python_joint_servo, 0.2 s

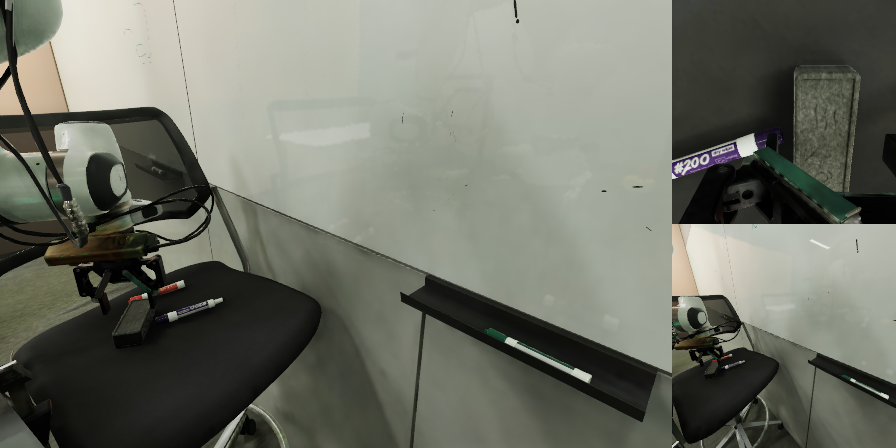R joints 26 38 6 -130 -22 167 4, 409 291 -96, 0 0 -100, -75 66 0, 80. Camera 168 -373 310, 75 54 -37, 58 -81 -1
arm.servo_j([0.452, 0.669, 0.102, -2.261, -0.390, 2.921, 0.061])
arm.gripper.move(0.080)

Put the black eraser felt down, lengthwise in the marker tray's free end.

arm.servo_j([0.474, 0.732, 0.085, -2.208, -0.393, 2.934, 0.072])
